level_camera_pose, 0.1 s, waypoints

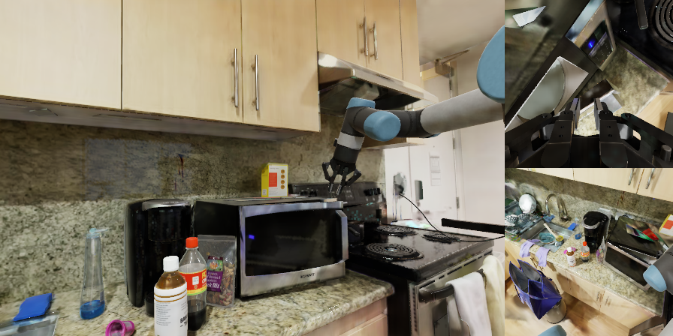R 285 36 881, -19 90 38, 92 30 -24, 18. Camera 296, 0 -5 100, 100 2 0
R571509470481590538592530476018

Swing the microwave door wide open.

R562510483484595527565531430001
